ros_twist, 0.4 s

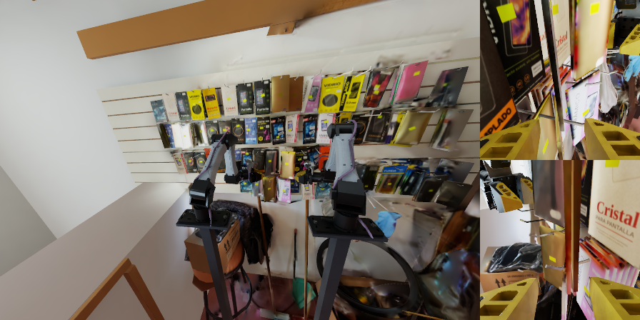R 414 -188 247, 39 91 -14, 92 -40 -2, 38. L 430 36 255, 40 -91 -13, -91 -40 -2, 34. Camera -411 1 694, 91 18 -37, 16 -98 -8

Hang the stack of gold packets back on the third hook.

right_twist: {linear: {x: 0.002, y: 0.000, z: -0.001}, angular: {x: 0.00, y: 0.00, z: 0.00}}
right_gripper: {position: 0.040}
left_twist: {linear: {x: 0.003, y: 0.006, z: 0.000}, angular: {x: 0.01, y: 0.00, z: 0.00}}
left_gripper: {position: 0.035}
